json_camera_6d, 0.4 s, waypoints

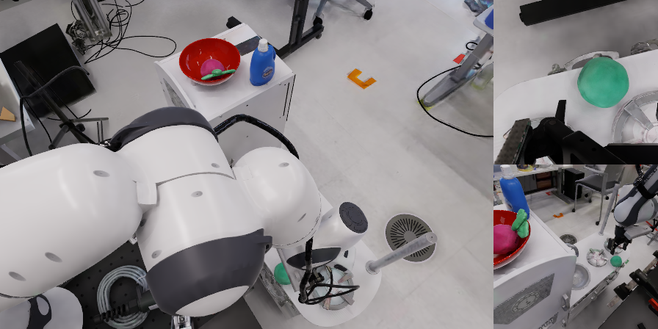R 133 293 914, -24 55 80, -37 -81 45, 86. Camera 1034, 0 -48 -88
{"arm": {"position": [0.133, 0.293, 0.914], "rotation": [-0.898, 0.187, -0.399, -0.369, -0.814, 0.449], "gripper": 0.086}}

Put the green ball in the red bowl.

{"arm": {"position": [0.113, 0.329, 0.967], "rotation": [-0.898, 0.185, -0.399, -0.367, -0.815, 0.448], "gripper": 0.085}}
